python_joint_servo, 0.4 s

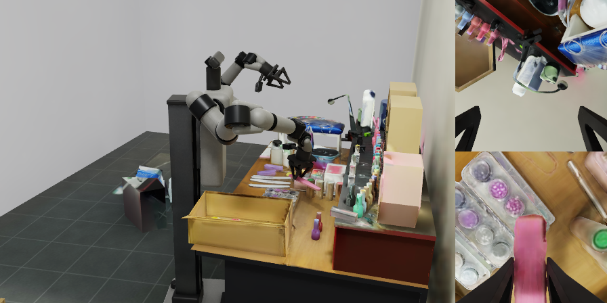R joints 40 129 66 -137 40 6 -67, 386 -129 118, -15 18 -97, 79 61 0, 30. L joints 43 70 127 -142 28 -36 -89, 322 253 409, 79 2 -61, -33 85 -41, 89. Torso joints 640. Base. Camera 309 -1974 890, -10 93 -34, 99 11 0
right.servo_j([0.701, 2.256, 1.159, -2.397, 0.694, 0.096, -1.165])
right.gripper.move(0.030)
left.servo_j([0.744, 1.226, 2.217, -2.476, 0.496, -0.625, -1.557])
left.gripper.move(0.089)
torso.move(0.640)
base.move(0.000, 0.000, 0.000)

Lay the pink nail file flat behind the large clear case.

right.servo_j([0.722, 2.273, 1.158, -2.317, 0.806, 0.288, -1.093])
right.gripper.move(0.018)
base.move(0.000, 0.000, 0.001)
